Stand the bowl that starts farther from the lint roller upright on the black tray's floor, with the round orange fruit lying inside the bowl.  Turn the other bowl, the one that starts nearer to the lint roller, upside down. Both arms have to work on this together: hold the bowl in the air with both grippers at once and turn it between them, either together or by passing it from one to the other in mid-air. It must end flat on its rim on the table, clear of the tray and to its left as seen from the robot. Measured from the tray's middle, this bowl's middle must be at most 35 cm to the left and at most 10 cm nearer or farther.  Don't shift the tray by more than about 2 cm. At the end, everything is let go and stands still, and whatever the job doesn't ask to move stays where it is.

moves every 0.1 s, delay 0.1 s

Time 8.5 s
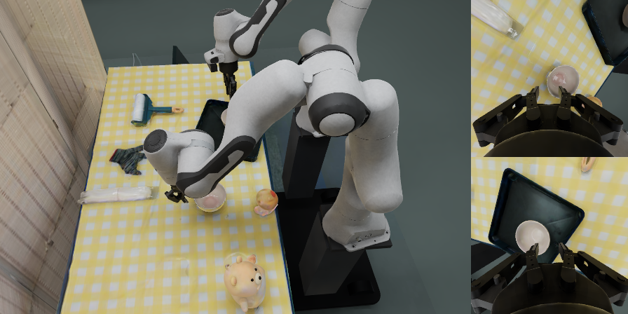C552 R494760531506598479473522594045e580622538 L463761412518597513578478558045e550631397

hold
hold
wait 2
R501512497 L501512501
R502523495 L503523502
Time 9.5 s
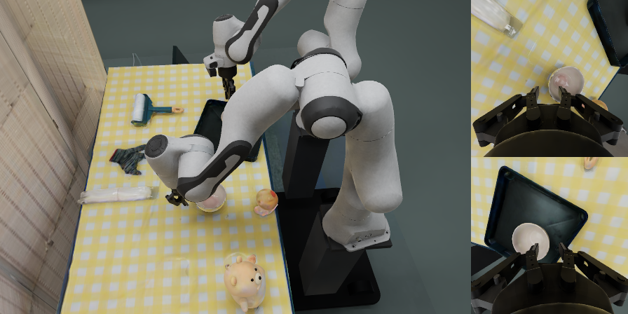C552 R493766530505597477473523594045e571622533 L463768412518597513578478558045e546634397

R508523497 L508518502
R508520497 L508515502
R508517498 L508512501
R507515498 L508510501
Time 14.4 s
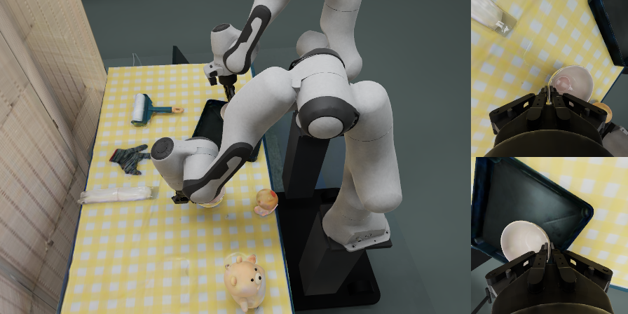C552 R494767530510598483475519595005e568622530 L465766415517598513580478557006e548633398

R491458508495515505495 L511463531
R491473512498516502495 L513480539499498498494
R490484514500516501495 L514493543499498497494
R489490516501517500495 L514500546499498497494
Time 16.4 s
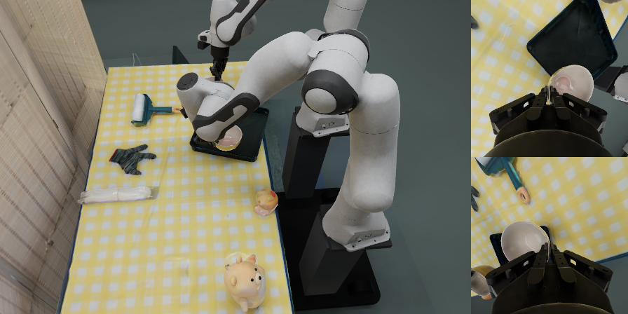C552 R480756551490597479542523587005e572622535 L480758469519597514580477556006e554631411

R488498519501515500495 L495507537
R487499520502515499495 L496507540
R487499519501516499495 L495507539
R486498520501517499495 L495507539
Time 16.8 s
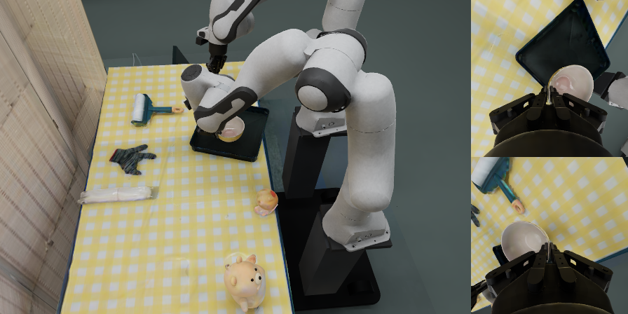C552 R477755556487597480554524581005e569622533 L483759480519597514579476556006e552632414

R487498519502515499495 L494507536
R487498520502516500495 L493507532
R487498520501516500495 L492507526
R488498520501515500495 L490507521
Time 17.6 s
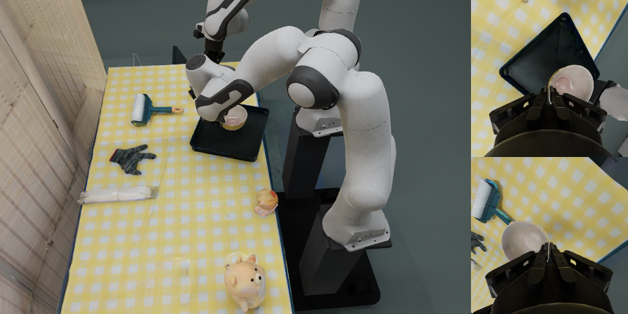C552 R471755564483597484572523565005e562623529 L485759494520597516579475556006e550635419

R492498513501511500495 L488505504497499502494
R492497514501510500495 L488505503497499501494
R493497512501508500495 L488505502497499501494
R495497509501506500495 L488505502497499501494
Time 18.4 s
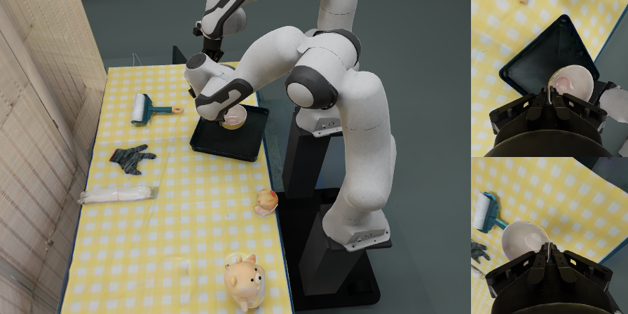C552 R469755566482597486577523560005e560623528 L484760494519597515579476557006e549636420

R497497505501503500495 L493504502
R497497505501503500495 L497503501
R497497505501503500495
R497498504
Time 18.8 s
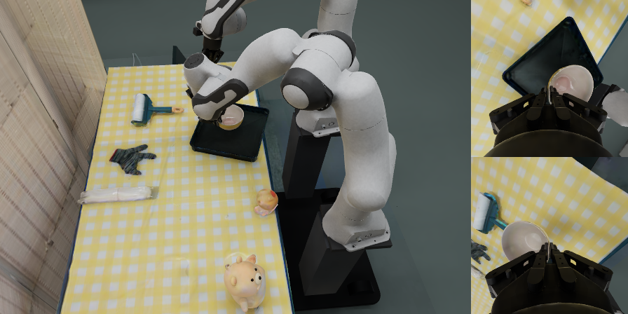C552 R469755567482597486578523558005e560623528 L482761495518597514578477558006e547637420

R498499503 L501498499
L502498499
L502498499
L502498499
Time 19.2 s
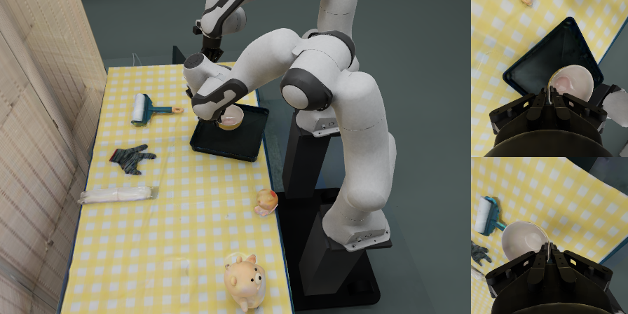C552 R469755568482597486579523558005e559623528 L482761495518597514579477558006e547637420

L502498499
L502498499
L503498499
L503498499
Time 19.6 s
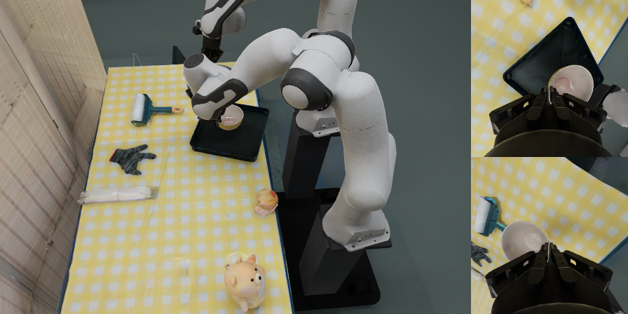C552 R468755567482597487579523557005e559623527 L482761495518597514579477558006e547637420

L503498499
L502498499
L502498499
L502498499
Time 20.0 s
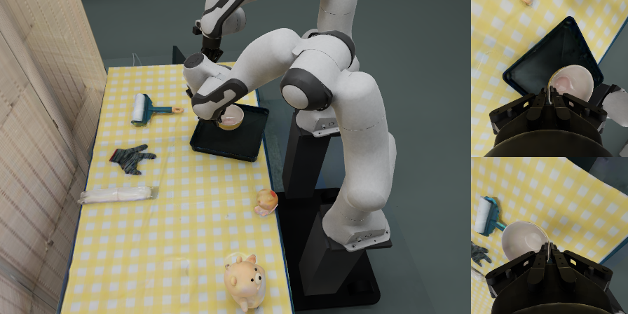C552 R468755567482597487579523557005e559623527 L482761495518597514579477558006e547638420

L502498499
L502508499
L502518499
L501530499
L501541499
L499539500
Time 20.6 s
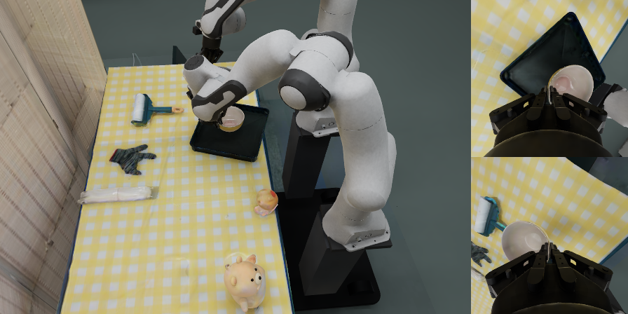C552 R468755567482597487579523557005e559623527 L483766495519597513579477557006e545639421

L499534500
L498526500
L496519500
L495511500
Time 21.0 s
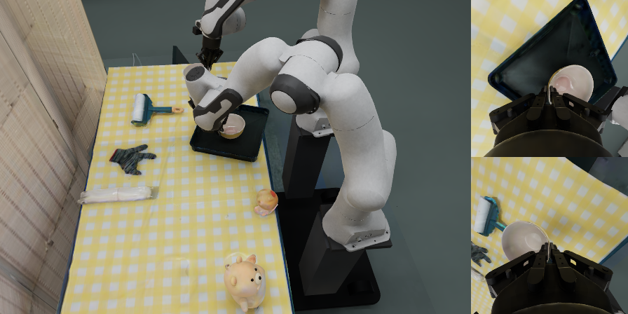C552 R468755567482597487578522558005e559623527 L483776495520597513578476558006e541643423

L495506500
L495503500501500502536
L495502500501500502536
L495502500501500502536
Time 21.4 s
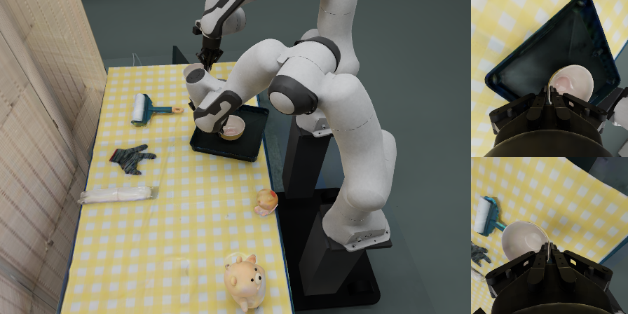C552 R468755567482597487579522558005e559623527 L483776495520597513578476558018e540644423

L496502499501500502524
L496502499501500502512
L498503499
L499503499
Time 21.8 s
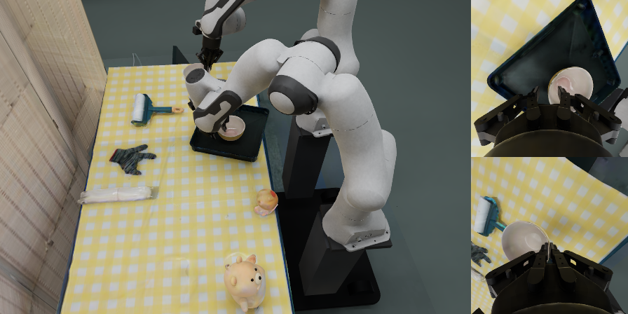C552 R468755567482597487579522558005e559623527 L482776495519597513578477558042e540644423

L499503499
L499503499
L499503499
L499503499
L499503499
L498491497
L496478496
L496457488499501500540
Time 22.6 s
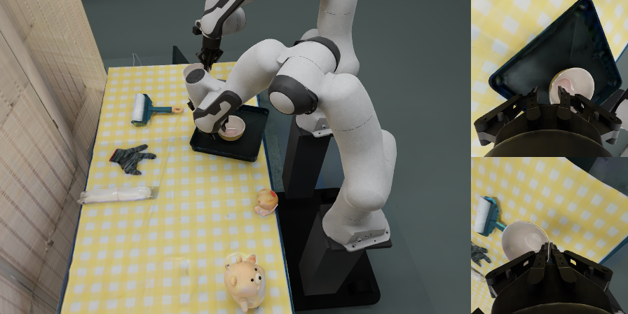C552 R468755567482597487579522558005e559623527 L482776495518597513578477558042e542643423

L497437480498502500540
L508441468495503499540
L519453458494504499530
L528470451492505498517
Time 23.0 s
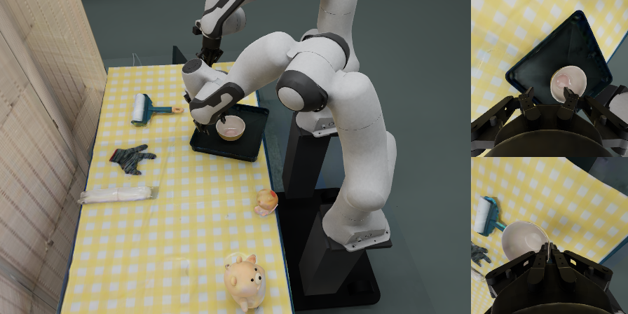C552 R468755567482597487579522558005e559623527 L480762491517598511579480558080e547638420

L528486458493504498500
L530495457493504498500
L532499456492505499500
L535500451491505499500
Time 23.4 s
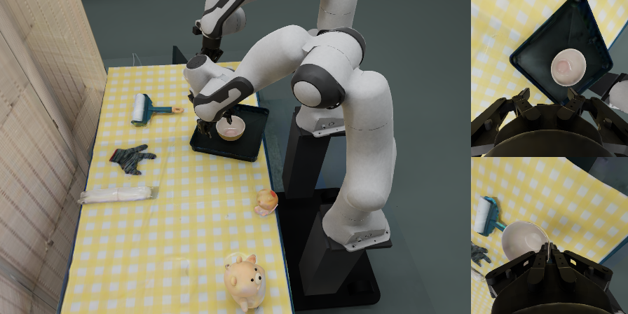C552 R468755567482597487579522558005e559623527 L486760481518598503581483557085e553633417

L529497458493504499500
L530495456493504499500
L531494454492504499500
L534495450491505499500
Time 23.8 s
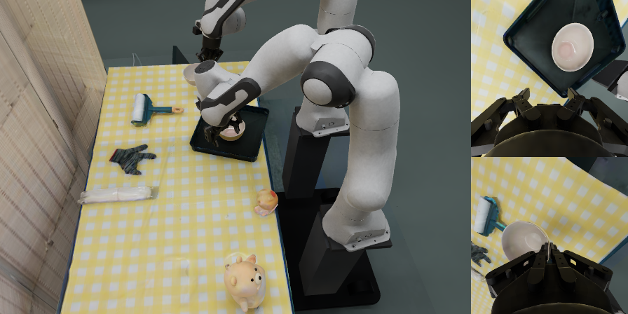C552 R468755567482597487579522558005e559623527 L493762471519598496582486555085e558630415

L529494458493504499500
L530494457493504499500
L531494454492504499500
L534495450491505499500
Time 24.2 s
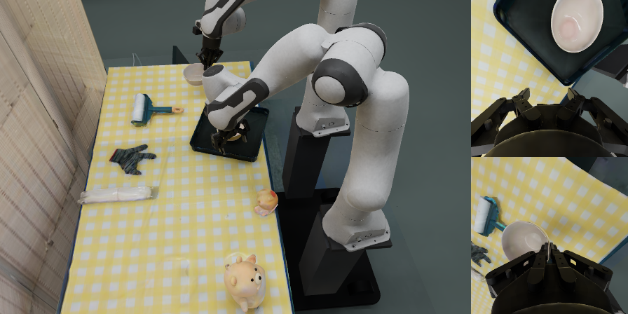C552 R469755567482597487579522558005e559623527 L500762461519597488584490553085e563627413

L528495457493504499500
L529495456493503499500
L530495454492504500500
L533496450491504500500
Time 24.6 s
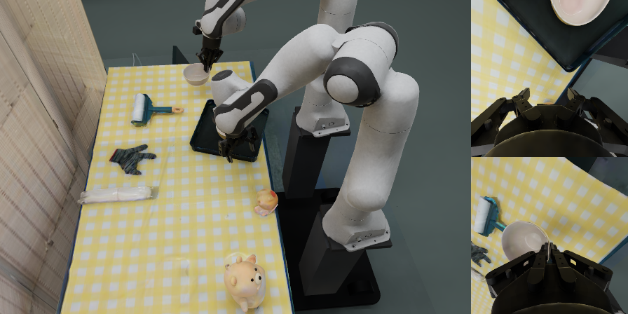C552 R469755567482597487579522558005e559623527 L506763451519596481586493550085e568625410

L529495458492503500500
L529495457492502500500
L528495458492502500500
L527495458492502500500
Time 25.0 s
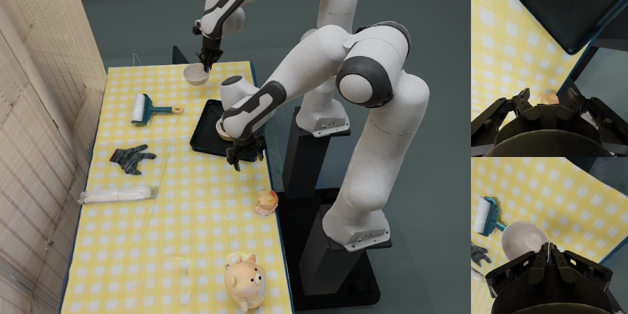C552 R469755567482597487579522558005e559623527 L513764442519595474588495547085e573623408

L525495461493501500500
L521495466494501500500
L518495470494500500500
L516495473495500500500
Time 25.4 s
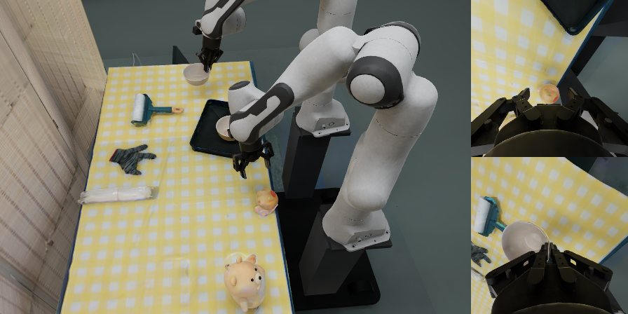C552 R469755567482597487579522558005e559623527 L518764435519593469589497545085e577622406

L514495476495500500500
L513495477495500501500
L513495478495499501500
L512494479496499501500
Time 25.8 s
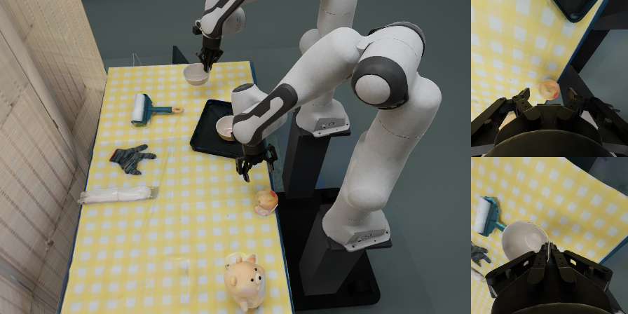C552 R469755567482597487579522558005e559623527 L521764431518593467590498544085e579621406

L512494479496499501500
L511494481496499501500
L509494483497499501500
L508495485497499500500
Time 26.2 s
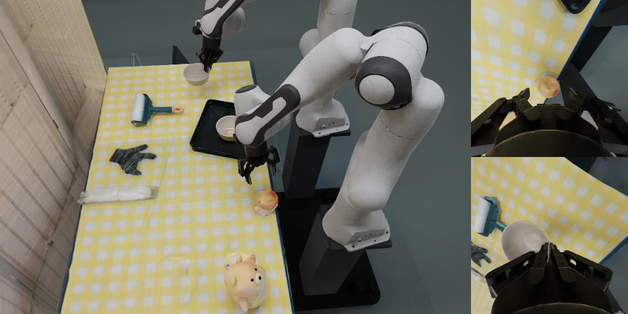C552 R469755567482597487579522558005e559623527 L522764429518592466590499543085e581621405

L506495486497499500500
L506495487497499500500
L506495487497499500500
L506495487497499500500
L506495487
L505495487
L505495489
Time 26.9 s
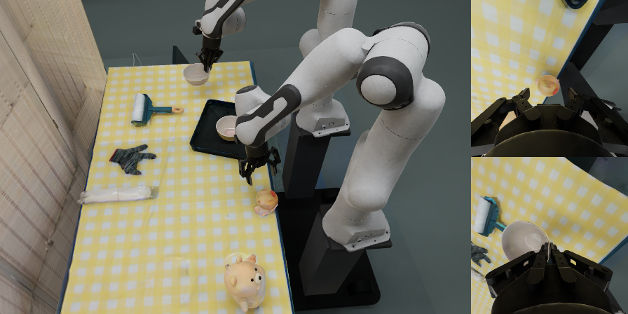C552 R469755567482597487579522558005e559623527 L523764428519592464590499543085e582621405

L504496493
L503497496
L503498497
L503498498
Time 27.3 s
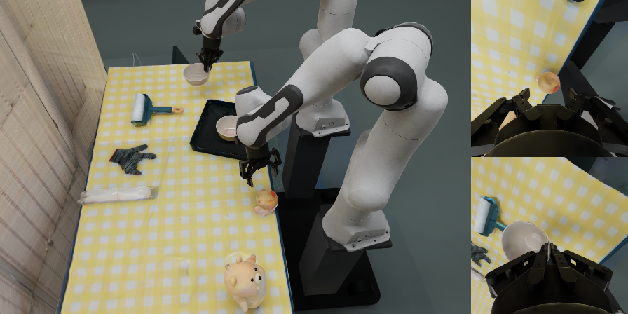C552 R469755567482597487579522558005e559623527 L523763426518591464590499544085e583621404

L503499498
L502499498
L502499498
L502499498
L502499498
L502499498
L502498498
L502498498
L501499499
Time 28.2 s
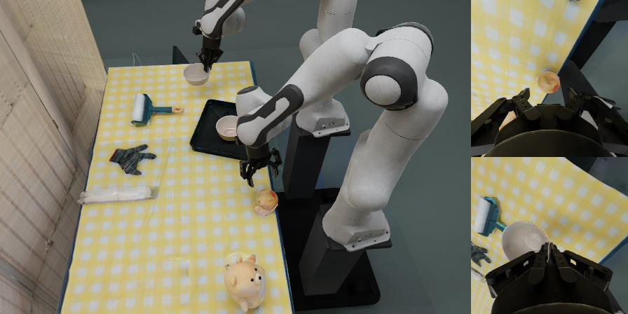C552 R469755567482597487579522558005e559623527 L524763426518591463590500544085e583621404

hold
hold
hold
L502509496
L504518493
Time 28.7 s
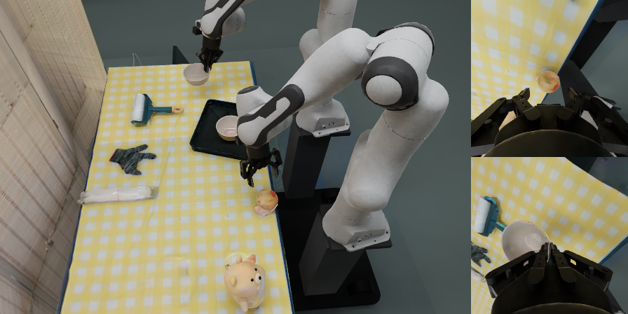C552 R469755567482597487579522558005e559623527 L524763426518591463590500544085e583621404

L505530489
L506539489
L505540491
L505539494
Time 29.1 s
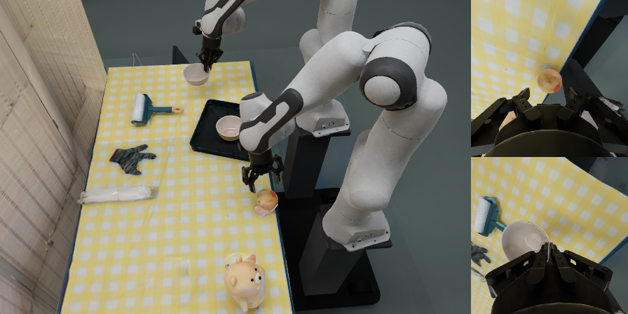C552 R469755567482597487579522558005e559623527 L526769421516591462590502543085e580621405

L503535496
L501530498
L500525499
L499521499
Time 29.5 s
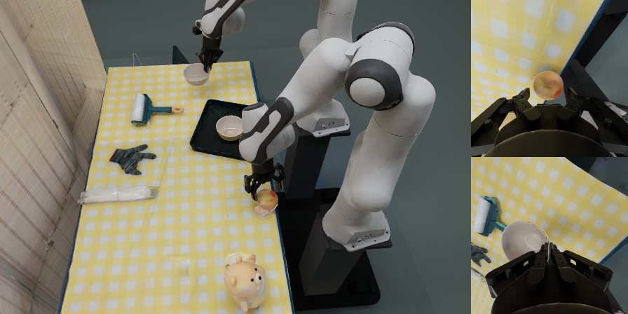C552 R469755567482597487579522558005e559623527 L527776419517591462590501543085e574622406

L499519499
L499519499
L499519499
L500519499
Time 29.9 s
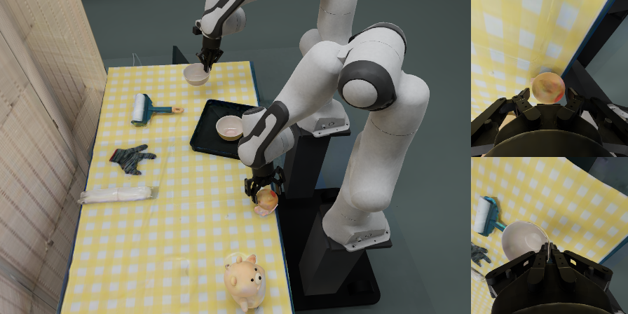C552 R469755567482597487579522558005e559623527 L528779418517591462590501543085e571623407

L500518499
L500516500
L499513501
L499511502
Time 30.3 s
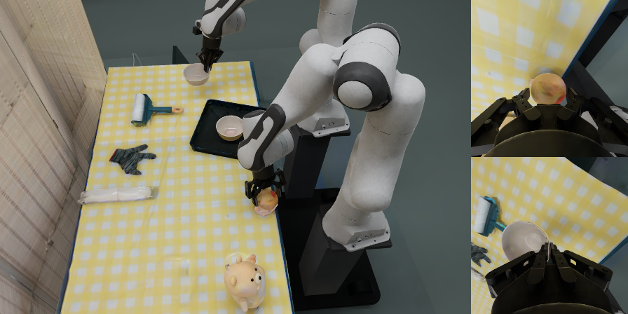C552 R469755567482597487579522558005e559623527 L528781417517591462590501543085e569624407

L498510502
L498510503
L498510503
L498510502
L498510502
L498510502
L498510502
L498510502
L499509502
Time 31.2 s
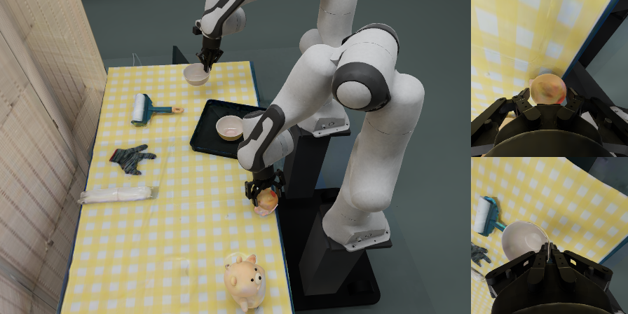C552 R469755567482597487579522558005e559623527 L528782417517591462590501543085e568624407

L499507502
L498504502
L497501502
L496499503
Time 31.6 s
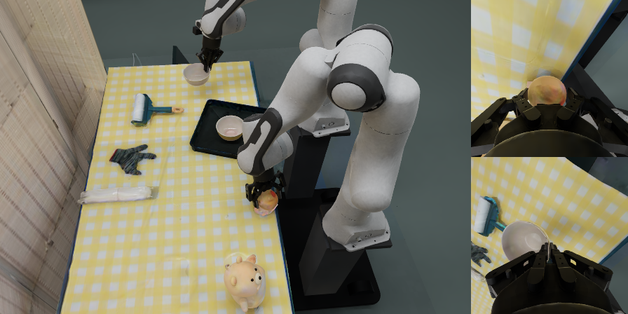C552 R469755567482597487579522558005e559623527 L529784417519591463590499544085e566625407

L495499502
L496499502
L497499502
L497499502
L497499502
L497499502
L498500501
hold
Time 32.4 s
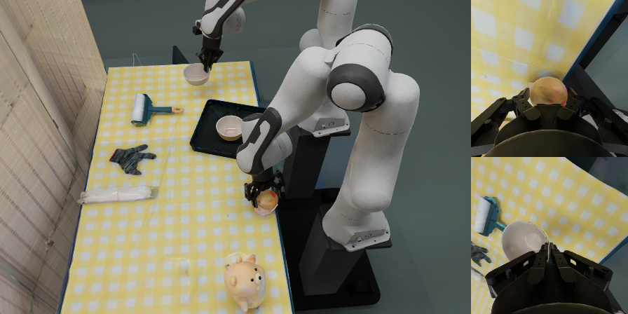C552 R469755567482597487579522558005e559623527 L527783418518591464590500544085e565625407

hold
hold
hold
L501500500500500500460
L501499500500500500460
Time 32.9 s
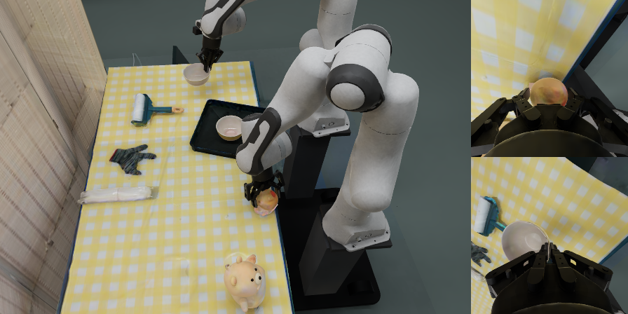C552 R469755567482597487579522558005e559623527 L527784418518591464590500544084e565625407

L500499500500500500460
L500499500500500500460
L502500499500500500460
L502500499500500500460
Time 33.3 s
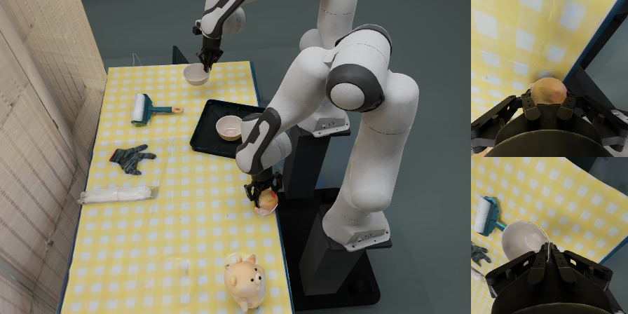C552 R469755567482597487579522558005e559623527 L527784418518591464590500544060e565625407

L502500499500500500460
L502500499
L502500499
L502500500
L502500500
L500488503
L498476506
L494455512
L491434520
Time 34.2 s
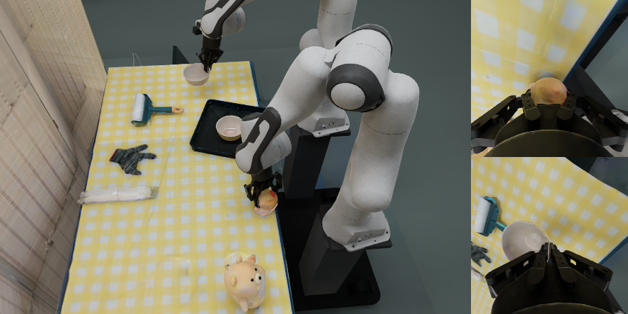C552 R469755567482597487579522558005e559623527 L526782418519591463589500545060e568624407

L486426535503500502490
L483425546505500503490
L485444551507499503490
L488464552508499502490
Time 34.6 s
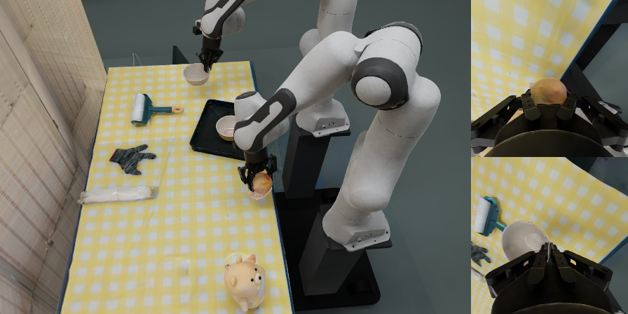C552 R469755567482597487579522558005e559623527 L519763429515592464589503546060e579621405

L491481551508498501490
L497492538506498499490
L496497540506497498490
L494500544507496499490
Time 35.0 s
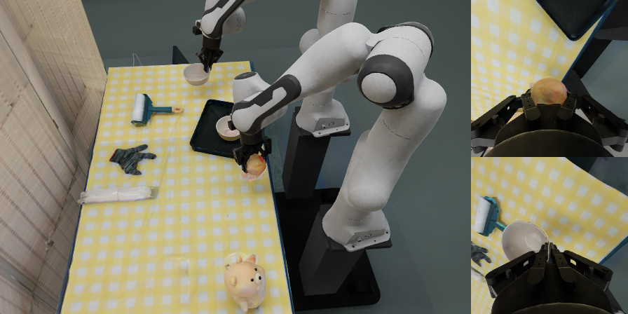C552 R469755567482597487579522558005e559623527 L515758440511594469589505546060e581621406

L490500552508495499490
L492501545507496499490
L491501547508496500490
L491501549509496500490
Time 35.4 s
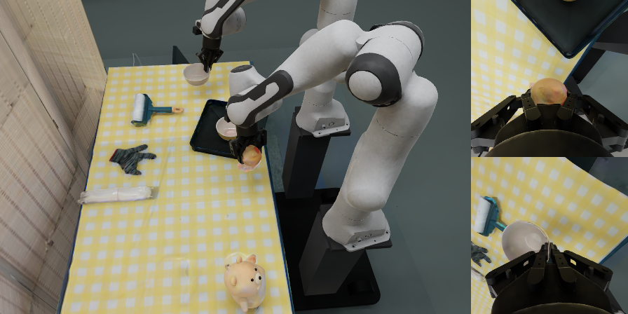C552 R469755567482597487579522558005e559623527 L511758450510596473588504548060e577622409

L489500554509495501490
L492499545508496500490
L492498547508496500490
L491499549509496500490
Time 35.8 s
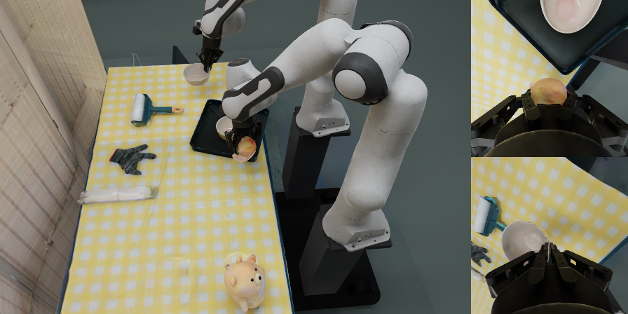C552 R469755567482597487579522558005e559623527 L507759461508597479586504551060e571624412

L488498554509496501490
L492498545508497500490
L491498547508497500490
L490498549508496500490
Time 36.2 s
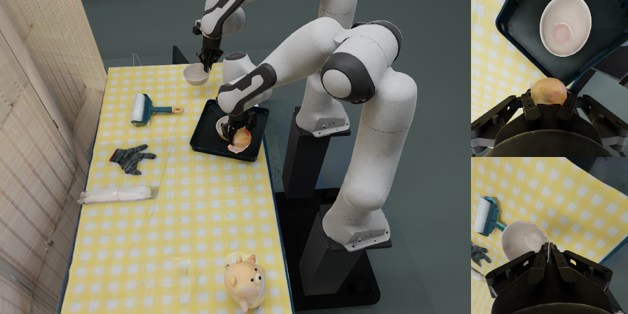C552 R469755567482597487579522558005e559623527 L503759472505599484585504553060e566626415

L487497554509496501490
L491497545508497501490
L490497546508497501490
L491497543507497501490
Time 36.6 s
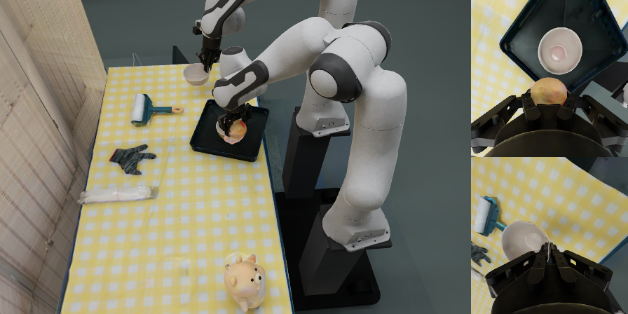C552 R469755567482597487579522558005e559623527 L499760484503599490583503555060e562629418

L490496543507497501490
L491495540506498501490
L492495534506498501490
L493495529505499501490
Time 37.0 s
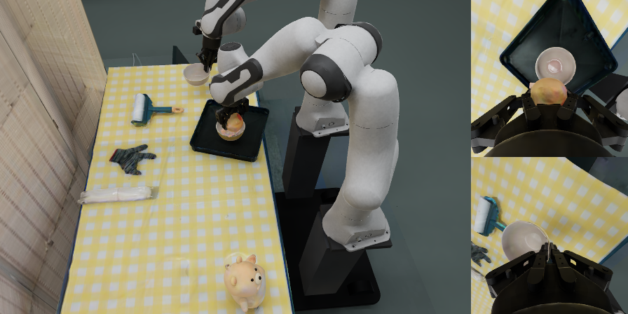C552 R469755567482597487579522558005e559623527 L495760494502600495582502558060e558631421

L494495525504499501490
L495494522504499501490
L496494520504500501490
L496494519504500501490
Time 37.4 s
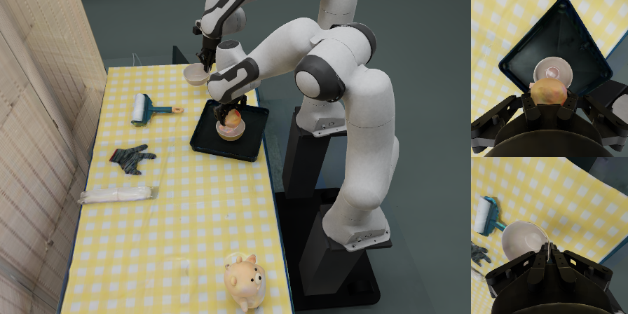C552 R469755567482597487579522558005e559623527 L494760497501600497581501559060e556633422

L496493518503500501490
L497493518503500501490
L497493516
L498493514
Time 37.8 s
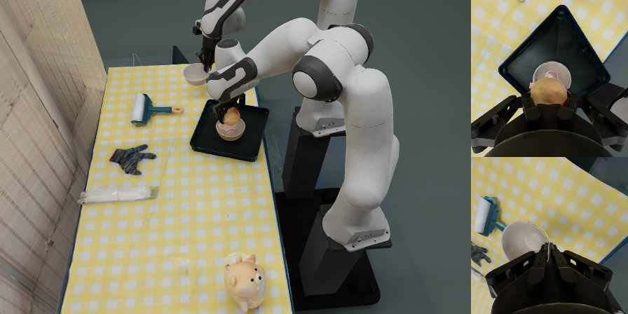C552 R469755567482597487579522558005e559623527 L493760500501600498581501559060e555634423

L499493511
L500493509
L500493508
L500493508
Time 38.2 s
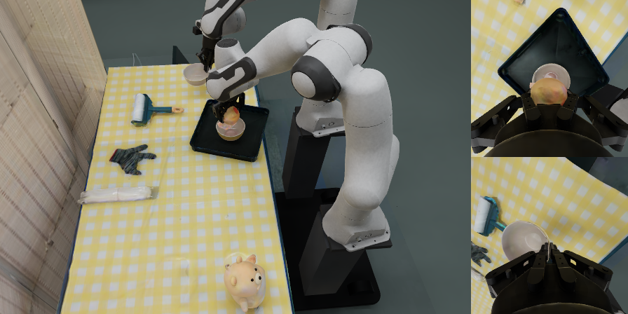C552 R469755567482597487579522558005e559623527 L493760501501600498581500559060e555634424

L500493508
L500493508
L500493507
L501495505
L501497503
L501498500
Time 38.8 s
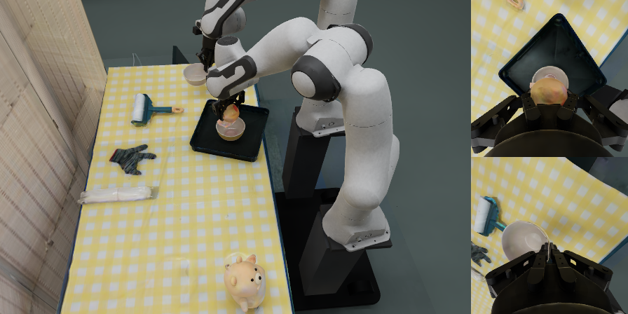C552 R469755567482597487579522558005e559623527 L492759503500600500581500559060e555634424

hold
L501499499
L501499499
L501499499
L501499499
L501499499
L501499499
L501499499
L501499499
L503509499
L504520498
L505529498
L505536498
